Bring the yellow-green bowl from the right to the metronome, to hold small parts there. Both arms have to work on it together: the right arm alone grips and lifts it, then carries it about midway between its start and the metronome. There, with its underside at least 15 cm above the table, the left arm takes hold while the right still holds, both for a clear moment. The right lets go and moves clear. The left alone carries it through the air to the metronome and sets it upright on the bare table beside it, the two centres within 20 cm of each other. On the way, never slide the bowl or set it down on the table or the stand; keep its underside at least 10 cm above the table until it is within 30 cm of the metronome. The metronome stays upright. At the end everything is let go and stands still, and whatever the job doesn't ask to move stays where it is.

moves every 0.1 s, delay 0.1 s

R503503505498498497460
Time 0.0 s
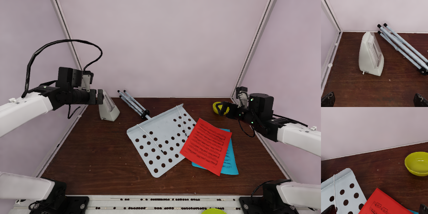C539 R578612388476537590594532512095 L415602395498556583600501501095

R505505510497497495460
R510511521493494489461
R513510529491490484484
R514506536492487482490
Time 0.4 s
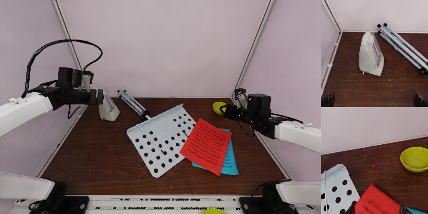C539 R581617391478544587596528510047 L415602395498556583600501501095

R513507537492485481500
R508508527494486484500
R506511526493485484500
R507512527492485484500
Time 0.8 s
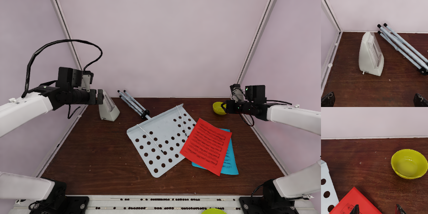C539 R587623403479557579598513516042 L415602395498556583600501501095

R507508526494487486500
R509512528493487485500
R509516526492486484500
R507512524493488487500
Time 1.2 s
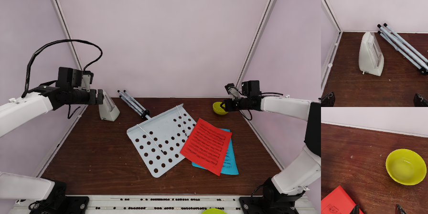C539 R590628412481567572597501525042 L415602395498556583600501501095

R506514524493488487500
R504515518493489487500
R504513520494489487500
R504510515495492489500
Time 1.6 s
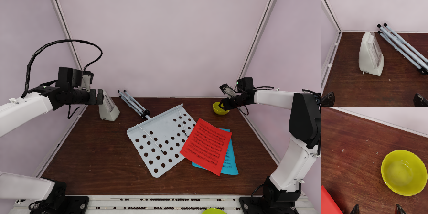C539 R592635420482574565594493534042 L415602395498556583600501501095

R504508511495492489500
R503505509495493489500
R502504510495493489500
R502505508495494490500
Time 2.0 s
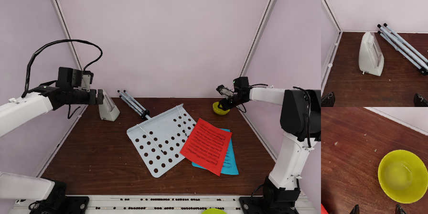C539 R593638423485578560591487539042 L415602395498556583600501501095

R502506506495494491500
R500503503496495493500
R498502504497494493500
R497501505497494492500
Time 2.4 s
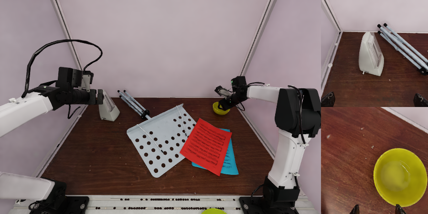C539 R595641424489582556589483543042 L415602395498556583600501501095

R496501506497494492500
R495500504497495494500
R495499501498496496500
R496497500499497497500
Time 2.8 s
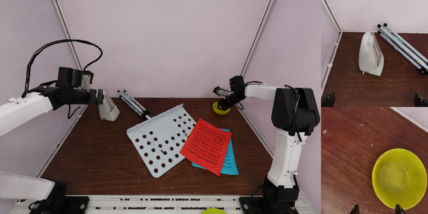C539 R595643425491584553587480546042 L415602395498556583600501501095

R496495501500497498500
R496495502500497498500
R496495502500497498500
R496495502
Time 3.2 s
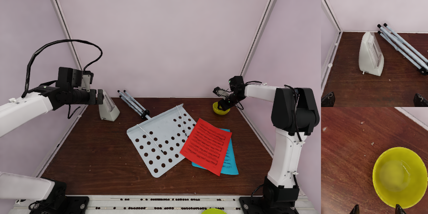C539 R595642425492584553586479547042 L415602395498556583600501501095

R497498501
hold
hold
hold
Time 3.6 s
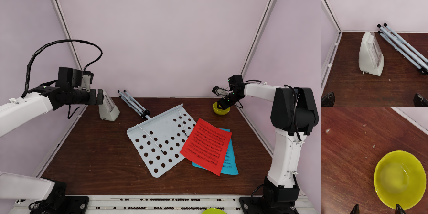C539 R594641426492584553585478548042 L415602395498556583600501501095

hold
hold
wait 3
R498505508
R495511515
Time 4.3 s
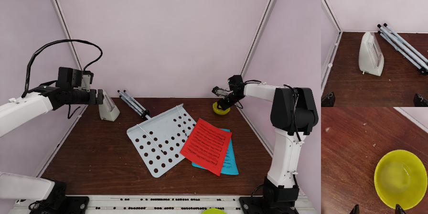C539 R594642425492585552585478549042 L415602395498556583600501501095

R493520522
R492526522
R492524521
R495514518503501501500
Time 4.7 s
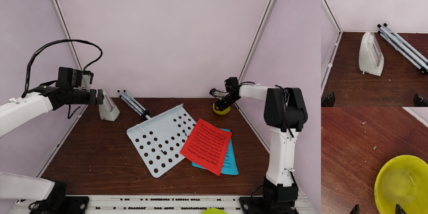C539 R592651430492587549584479550042 L415602395498556583600501501095

R497507516504501501500
R498504515505501502500
R498505513504501502500
R498507512503501501500
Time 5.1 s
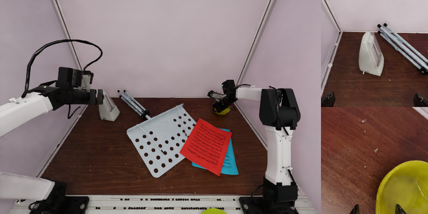C539 R592654433492586550584479550042 L415602395498556583600501501095

R499507510503501501500
R499503509503501502500
R499502509504501502500
R499503509503501502500
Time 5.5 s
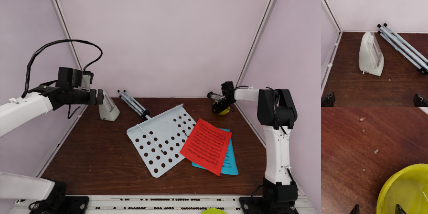C539 R592657434492586550584479550042 L415602395498556583600501501095

R499505508503501501500
R499505507
R499501506502501501500
R499498506503501501500
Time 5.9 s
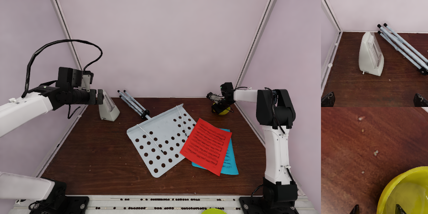C539 R592659435492586551584479550042 L415602395498556583600501501095

R499497505503501501500
R499497505503501501500
R499497505502501501500
R499498503
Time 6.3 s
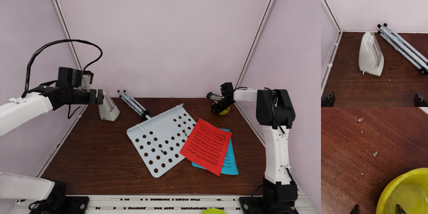C539 R592659436492585552584478550042 L415602395498556583600501501095

R500499502
hold
hold
hold
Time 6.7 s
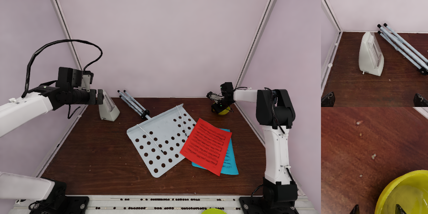C539 R592658437492585553584478549042 L415602395498556583600501501095

hold
hold
R500500500500500501460
R500500500500500501460
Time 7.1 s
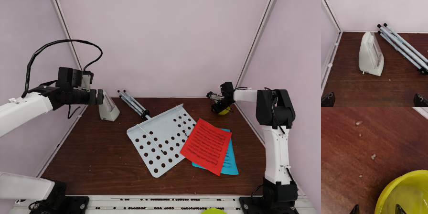C539 R592658437492585553585478549032 L415602395498556583600501501095

R500500500500500501477
R499502498499500501494
R499501498499500501494
R499500499500500500494
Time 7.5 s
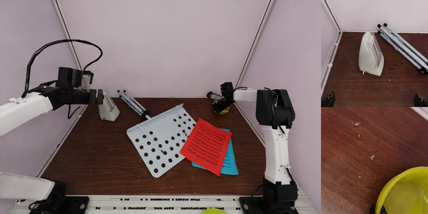C539 R592658437492584553585478548006 L415602395498556583600501501095

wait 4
R499490499
R499480499
R499466498500499500494
R498451498500498500494
R498442498502497499494
R499435495504492498494
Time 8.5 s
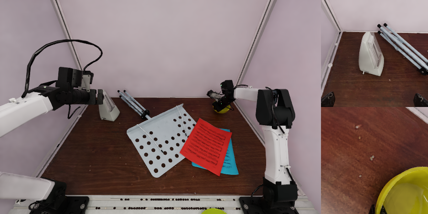C539 R592654437492585551585479549006 L415602395498556583600501501095

R501432491505487496494
R501433489505483495494
R501433489506481494494
R502435487506480493494
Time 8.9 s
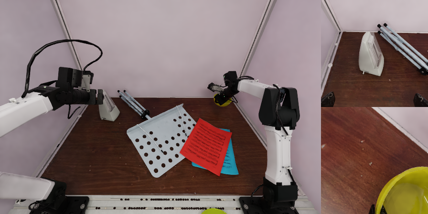C539 R590639437488584553580476556006 L415602395498556583600501501095

R504438486506480493494
R496440483506479493494
R488442480506478493494
R482447478506479493494
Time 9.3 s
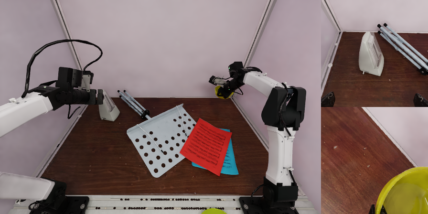C539 R589625435483582555568469567006 L415602395498556583600501501095

R473454476506479493494 L507498501500502500460
R463461474506478493494 L514496503501504501460
R458466474506478493494 L519495504501506501461
R456472475507478494494 L531492507502510501485
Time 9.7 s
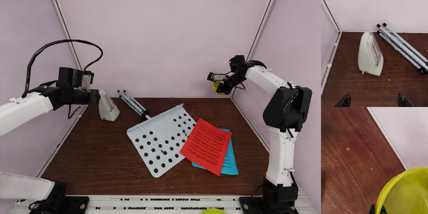C539 R582616431478581554554464576006 L416603395500557582600501500054

R458477475508478494494 L538486510504512501491
R462483476507480494494 L542481511505514502500
R460488477507480494495 L545477513507515502500
R458490480509479494495 L546475514507516501500
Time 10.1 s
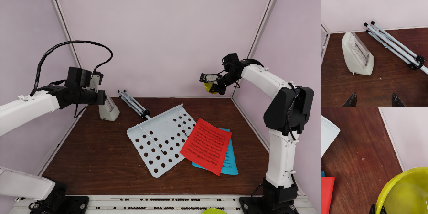C539 R567613424472581552535458584006 L427603396508558581599504488042

R461492482509480494495 L545476514507516501500
R460491483510480494495 L548476514508517501500
R460489484511480494495 L550476514508518501500
R463489485510481495495 L548476513508517500500
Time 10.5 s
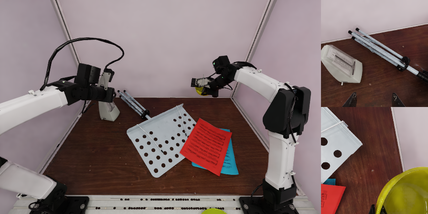C539 R554615419466580549516454587006 L440601399518556581596506474042

R462489484510481494495 L550475514508517500500
R461490485510480494495 L551475514508518500500
R464491486510481494495 L549476513508517500500
R463492486510481494495 L550477513508518500500
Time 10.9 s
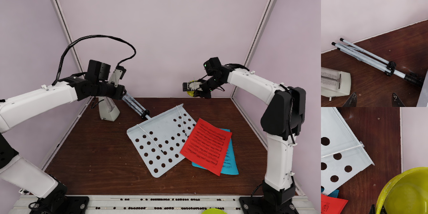C539 R541614413461580546498449586006 L453598403529554579591508460042

R462494488510481494495 L551478513508518500500
R465495490509482494495 L549477513508518499500
R462496491509481494495 L552478513508519499500
R461498493509481493495 L551480512507519499500
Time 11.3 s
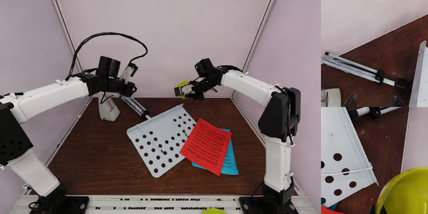C539 R531614409457579544483445582006 L464596406538553576586510449042

R463500493508482493495 L550480512507518499500
R468501493507483493495 L546483510507518500500
R476502493506485493495 L539486507506516500500
R484501495506487493495 L533488505505515500500
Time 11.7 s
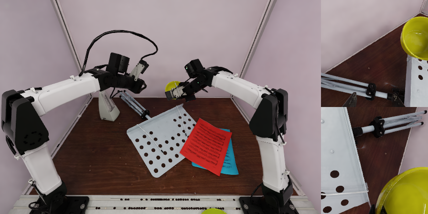C539 R518614407452578541468441574006 L477594410549550571578513438042

R488501496505489494495 L529489504504513500500
R490500496504490495495 L526490502504512500500
R492500496503492495495 L522491500503510500500
R493500496503492495495 L519493498503509500500
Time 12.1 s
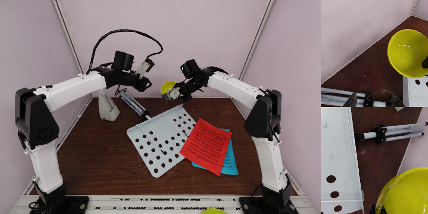C539 R514615406451578539459440569006 L483593413555549568572515432042

R493501496502492496495 L518492498502509500500
R493501496502492496495 L518492499502509500500
R493502496502492496495 L519492500503509500500
R493501495502493496495 L517494499502508500500
